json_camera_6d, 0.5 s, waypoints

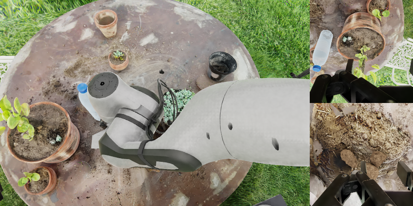R -108 104 757, 1 42 91, -100 -7 4, 55. L -354 183 413, -16 -5 99, -93 33 -13, 89. Camera 841, 0 -42 -91
{"right": {"position": [-0.108, 0.104, 0.757], "rotation": [-0.076, 0.905, -0.419, -0.997, -0.066, 0.038], "gripper": 0.055}, "left": {"position": [-0.354, 0.183, 0.413], "rotation": [0.320, 0.943, 0.095, -0.934, 0.331, -0.133], "gripper": 0.089}}

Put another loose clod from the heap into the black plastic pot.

{"right": {"position": [-0.110, 0.124, 0.810], "rotation": [-0.202, 0.891, -0.408, -0.979, -0.183, 0.084], "gripper": 0.054}, "left": {"position": [-0.354, 0.183, 0.413], "rotation": [0.320, 0.943, 0.095, -0.934, 0.331, -0.133], "gripper": 0.089}}
